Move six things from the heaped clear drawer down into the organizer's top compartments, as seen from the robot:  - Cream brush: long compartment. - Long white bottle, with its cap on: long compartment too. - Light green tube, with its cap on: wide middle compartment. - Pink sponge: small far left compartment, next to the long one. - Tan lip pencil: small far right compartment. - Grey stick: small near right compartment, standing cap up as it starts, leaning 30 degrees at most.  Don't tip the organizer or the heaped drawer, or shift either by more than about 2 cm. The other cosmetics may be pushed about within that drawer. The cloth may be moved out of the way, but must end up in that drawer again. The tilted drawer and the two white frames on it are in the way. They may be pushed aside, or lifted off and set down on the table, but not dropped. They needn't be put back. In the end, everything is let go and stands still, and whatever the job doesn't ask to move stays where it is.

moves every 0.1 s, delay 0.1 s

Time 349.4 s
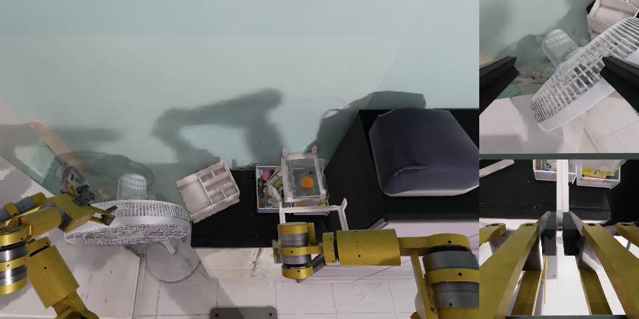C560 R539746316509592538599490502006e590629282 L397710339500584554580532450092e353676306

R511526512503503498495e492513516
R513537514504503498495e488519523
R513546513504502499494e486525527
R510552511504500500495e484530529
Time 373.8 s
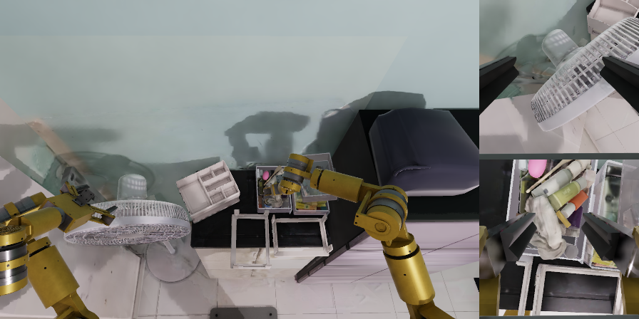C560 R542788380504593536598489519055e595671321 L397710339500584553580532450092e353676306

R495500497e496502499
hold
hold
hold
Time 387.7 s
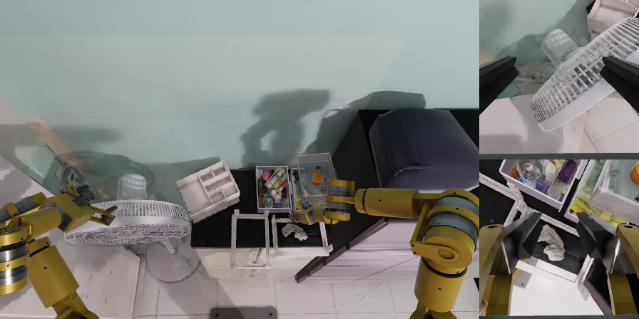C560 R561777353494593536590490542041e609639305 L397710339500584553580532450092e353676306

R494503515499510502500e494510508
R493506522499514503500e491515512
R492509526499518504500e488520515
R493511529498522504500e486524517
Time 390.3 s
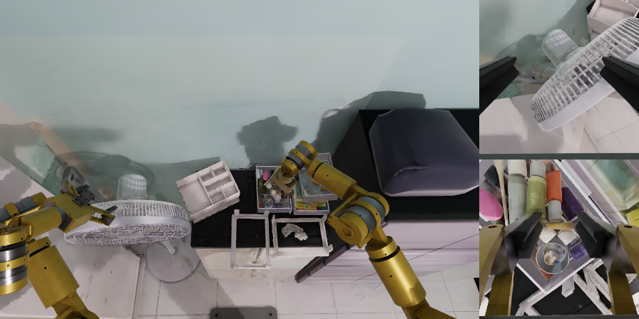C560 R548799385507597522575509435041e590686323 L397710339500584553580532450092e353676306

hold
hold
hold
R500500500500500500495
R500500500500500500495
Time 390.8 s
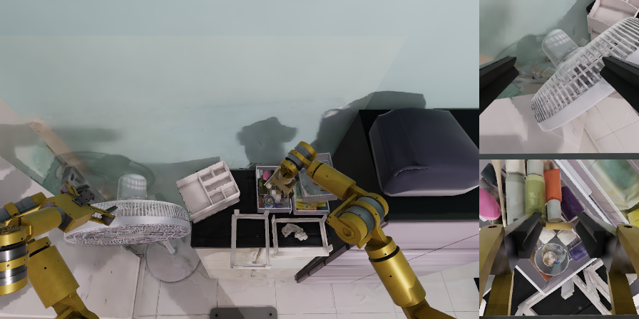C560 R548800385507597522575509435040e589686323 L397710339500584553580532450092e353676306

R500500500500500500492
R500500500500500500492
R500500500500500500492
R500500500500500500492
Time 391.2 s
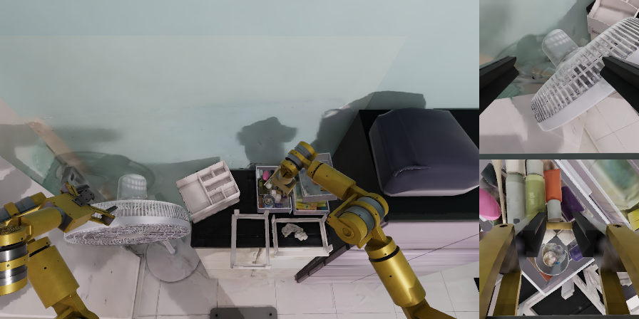C560 R548799385507597522575509435031e589686323 L397710339500584553580532450092e353676306

R500500500500500500495
R500500500500500500495
R500500500500500500506
hold
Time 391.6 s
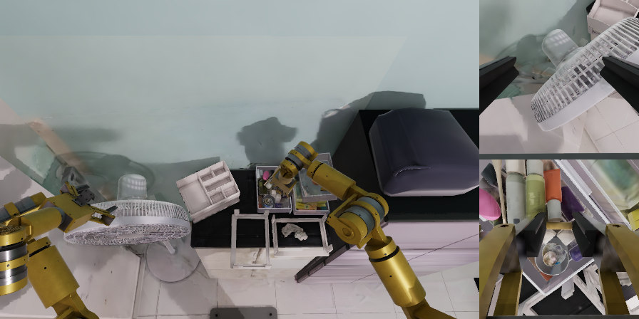C560 R548799385507597522575509435031e590684323 L397710339500584553580532450092e353676306

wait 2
R500487499e503488499
R500463494e506468496
R500456494e506464494
R499473499e504478496
R500492502
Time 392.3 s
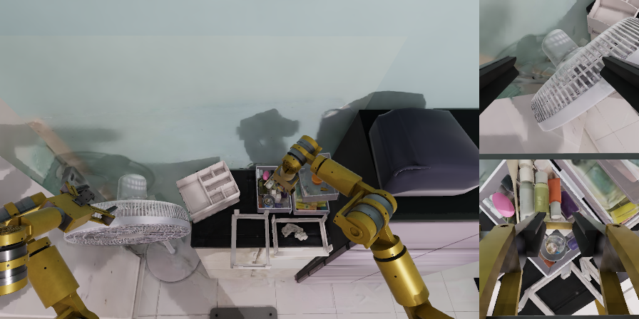C560 R548786384507597523575510435031e591677321 L397710339500584553580532450092e353676306

hold
hold
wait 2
R495501496500496500500e500498500
R484504485498485499500e498497499
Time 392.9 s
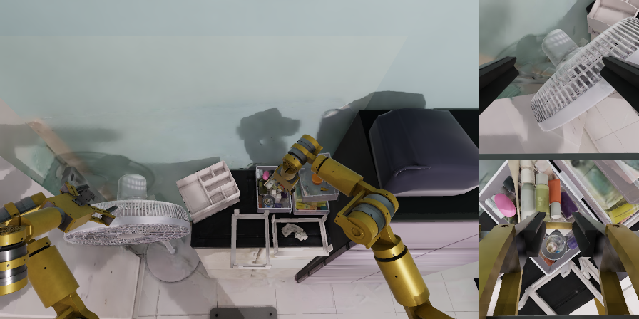C560 R547787382506597522576509436031e590676321 L397710339500584553580532450092e353676306

R473505472496473497500e494497497
R466506463496466497500e492496496
R463506460497465497500e491496495
R469504465497470498500e491497495
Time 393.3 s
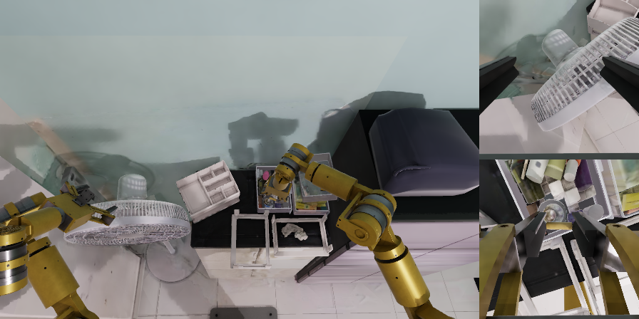C560 R536789371502598519596504471031e589675320 L397710339500584553580532450092e353676306

R480502477498481499500e494498497
R493501491500493499500e498499499
R498500498
hold
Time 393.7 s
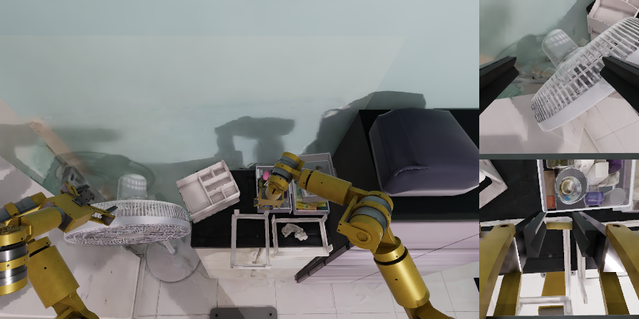C560 R530790363500598518600501494031e587674319 L397710339500584553580532450092e353676306

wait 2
R496503496499495500500e499502500
R485510485499484499500e496506500
R474518472499473499500e491511499
R465523461498465499500e488514498
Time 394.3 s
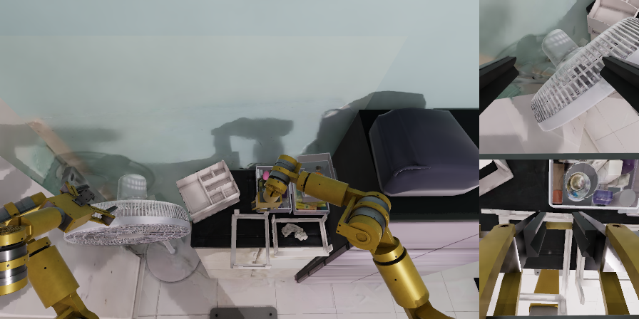C560 R524794357497599517599500517031e585677319 L397710339500584553580532450092e353676306

R465522458498464499500e486516497
R470519462498469500500e488514497
R480512473498480500500e492510498
R492505488499492500500e496505499
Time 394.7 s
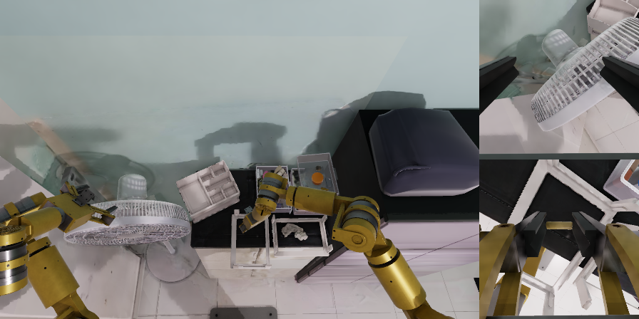C560 R513801344492599512583500555031e581681318 L397710339500584553580532450092e353676306

R499502497
hold
hold
hold
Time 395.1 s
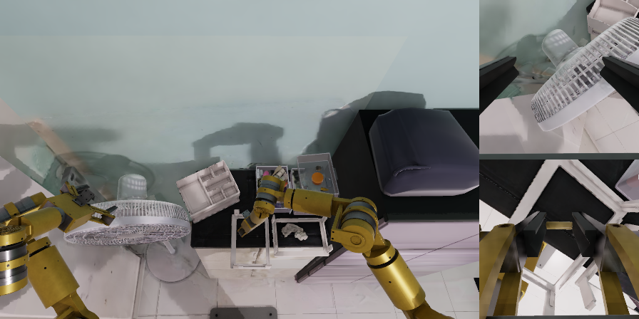C560 R512801342491599511581500559031e580684318 L397710339500584553580532450092e353676306

R500516501e497511500
R500545502e493531501
R502552498e493536501
R502530495e496521500
R500508497
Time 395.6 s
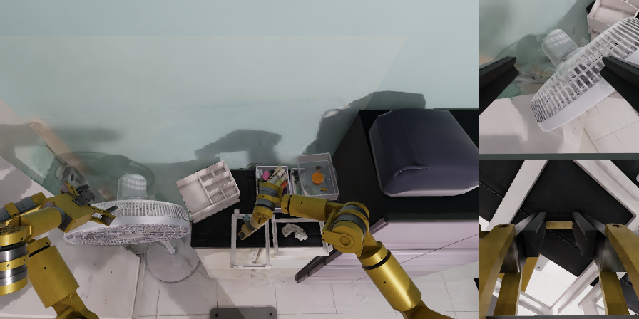C560 R512816342491599511581501559031e579691318 L397710339500584553580532450092e353676306

hold
hold
hold
R500500500500500500514
R501500500500500500509
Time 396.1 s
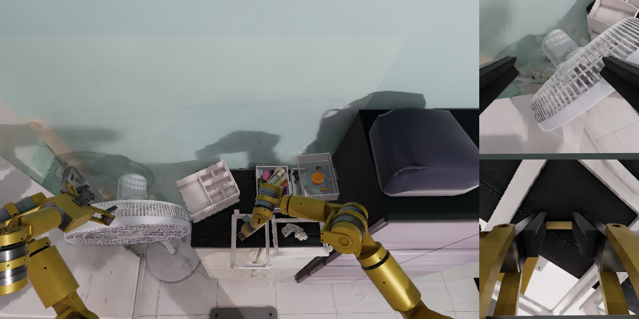C560 R512816342491599511581500559034e578692318 L397710339500584553580532450092e353676306

R500500500500500500506
hold
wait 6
R500478501e502484499
R500436501e508456497
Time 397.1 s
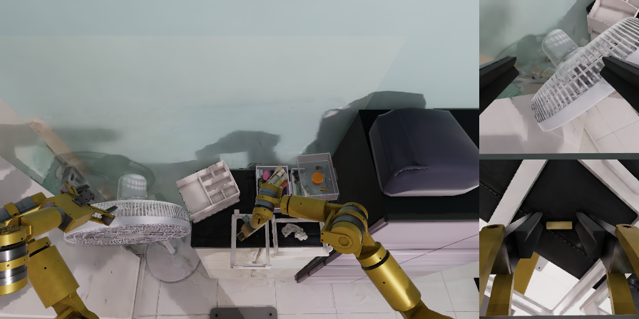C560 R512814341492599511581500559040e579688318 L397710339500584553580532450092e353676306

R499425502e510450496
R498457504e506472497
R499489502
hold
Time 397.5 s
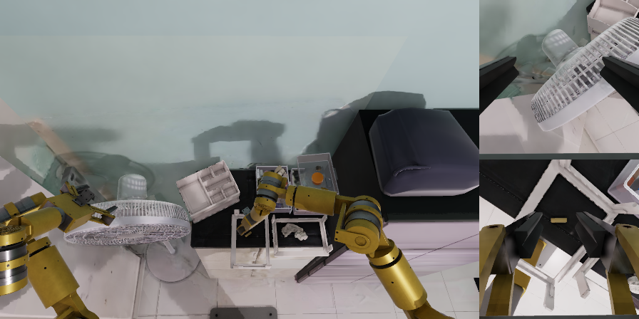C560 R511795342491599512581500559040e581678317 L397710339500584553580532450092e353676306

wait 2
R500499500500500500495
R500500500500500500495
R500500500500500500492
R500500500500500500492
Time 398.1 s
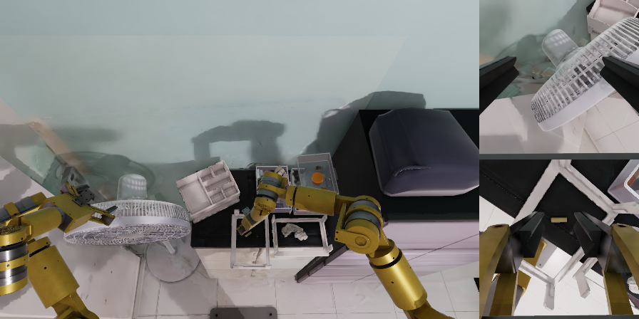C560 R511795342491599512581500559034e581678317 L397710339500584553580532450092e353676306

R500500500500500500492
R500500500500500500495
hold
hold
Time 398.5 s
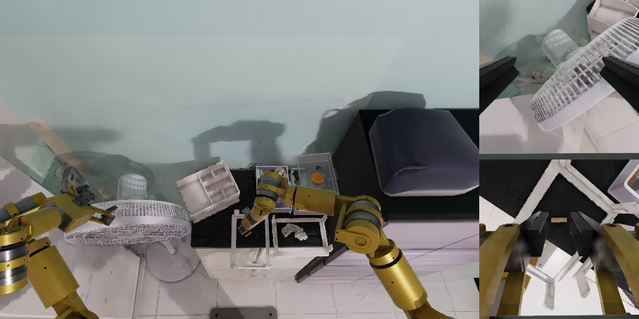C560 R511795342491599512581500559026e582677317 L397710339500584553580532450092e353676306

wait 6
R504499507501504501500e503496500
R514497523502513504500e513486502
R527493542504524507500e524475504
R540489553504531509500e532469503
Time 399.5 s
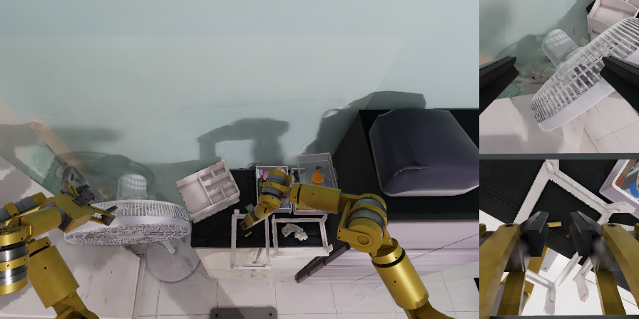C560 R516794351488598516591504542026e587672318 L397710339500584553580532450092e353676306

R547486553503533511500e535467501
R545486545503530510500e532472499
R531489528502520506500e521482498
R513495511501507502500e509492499
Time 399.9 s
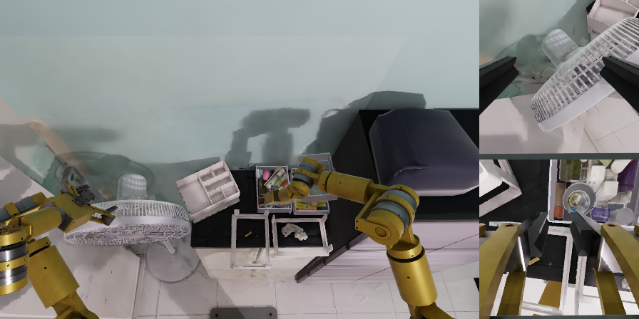C560 R532790369483595526599517503026e597663318 L397710339500584553580532450092e353676306

R503498503
hold
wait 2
R503502505500504502500e503500501
R512505519500515506500e506499501
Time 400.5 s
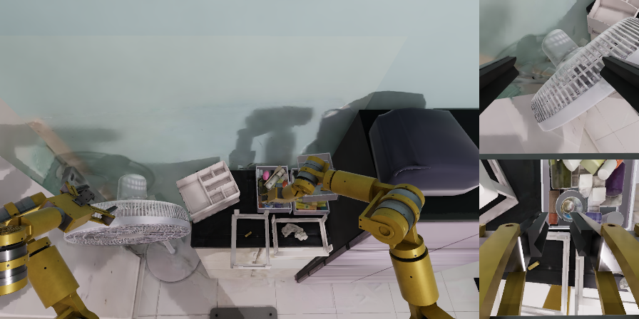C560 R533789370482595527598518500026e599661318 L397710339500584553580532450092e353676306

R526508536501528511500e508497500
R540507548503535514500e509496499
R548504550504536514500e510496499
R546500544504531512500e508497500
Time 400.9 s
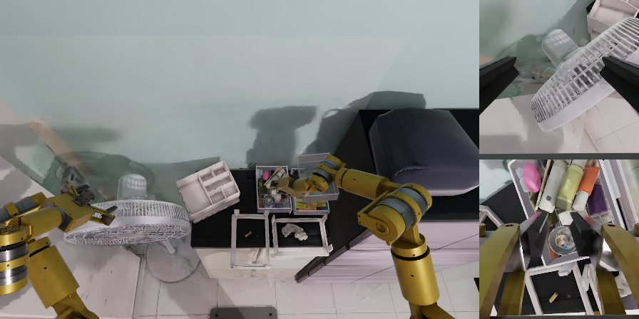C560 R546791389478590539582538457026e602660318 L397710339500584553580532450092e353676306

R532499529503520508500e505498500
R515500511501508502500e502500500
R504501502
hold
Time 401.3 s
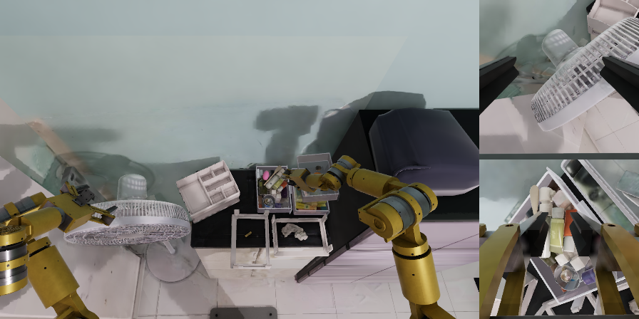C560 R554791395480587544570544444026e604659318 L397710339500584553580532450092e353676306

hold
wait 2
R497509506e498510505
R493525516e495529513
R492531516e495534514
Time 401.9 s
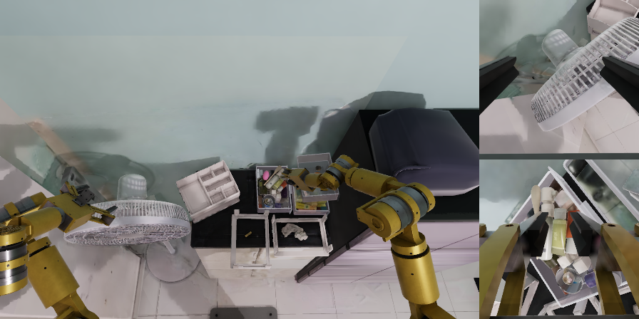C560 R552795399480587545569545444026e603663320 L397710339500584553580532450092e353676306

R497520506e497520508
R500507500
hold
hold
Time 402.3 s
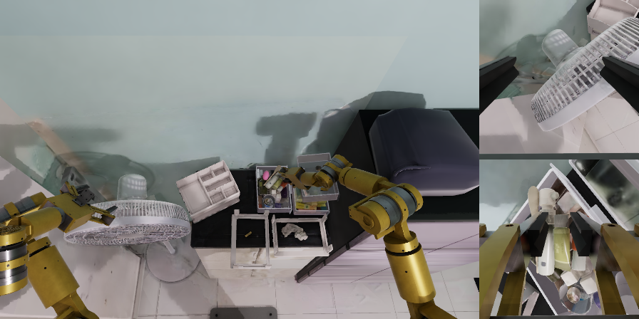C560 R551799402480587545570545444026e602669322 L397710339500584553580532450092e353676306

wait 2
R500501499500500500494
R500501499500500500494
R500501499500500500489
R500500500500500500489
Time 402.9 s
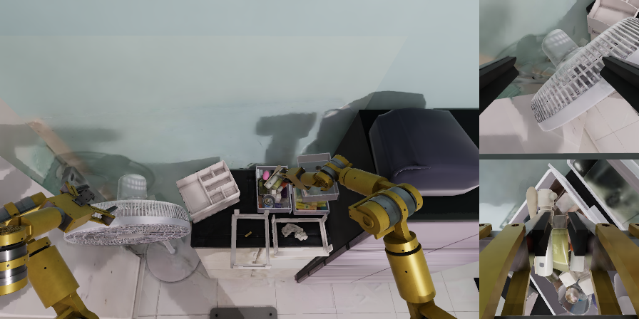C560 R552799402480587545570545444018e602669322 L397710339500584553580532450092e353676306

R500500500500500500490
R500500500500500500491
R500500500500500500494
R500500500500500500494
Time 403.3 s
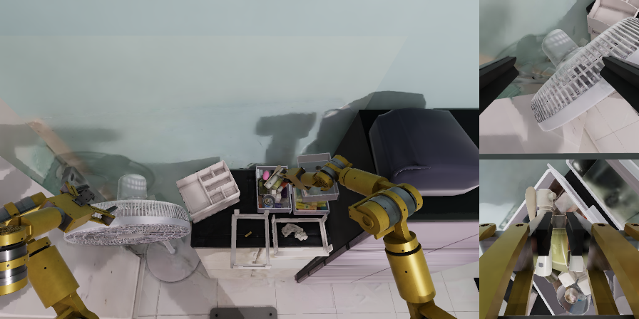C560 R552799402480587545570545444016e602669322 L397710339500584553580532450092e353676306

R500500500500500500504
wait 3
R498485497e502489496
R496459491e505468487
R495451492e505462483
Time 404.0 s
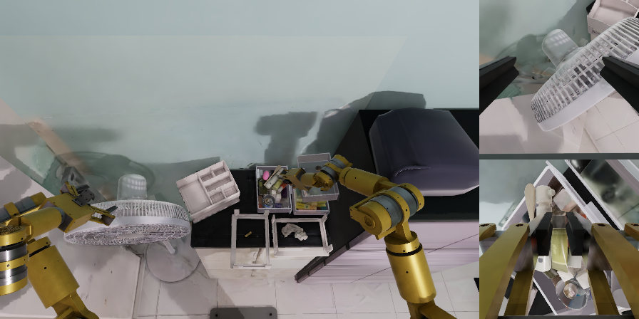C560 R551794398481588544570544444016e603666321 L397710339500584553580532450092e353676306

R497469498e503478489
R499490501
hold
hold
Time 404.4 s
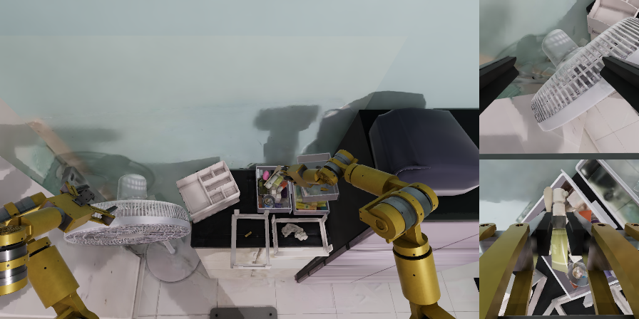C560 R551786398480587545570545444016e603659318 L397710339500584553580532450092e353676306

hold
R496499500501496499500e501500500
R486497500505487496500e499501500
R471493499509476492500e495501500
R458490496512468488500e492502499
R448486495516462487500e490502499
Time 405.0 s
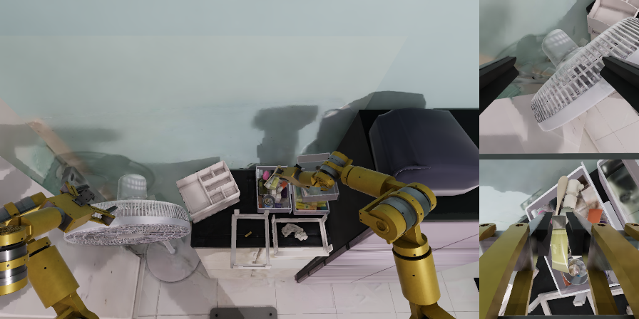C560 R540784397475584548588540475016e602659318 L397710339500584553580532450092e353676306

R443483493518461487500e490502498
R442481491519462487500e489502498
R445481489517466489500e490502498
R457484490514474492500e492501498
